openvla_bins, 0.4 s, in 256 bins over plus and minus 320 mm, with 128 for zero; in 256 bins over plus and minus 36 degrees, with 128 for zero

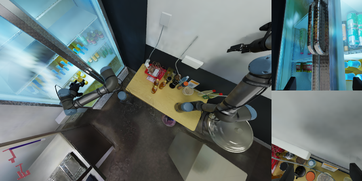R 712 -281 546, 15 -22 96, 98 13 -12, 88. L -640 -121 879, 0 -78 63, -99 7 9, 88. Camera 1226, -9 -25 -96

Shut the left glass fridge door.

done
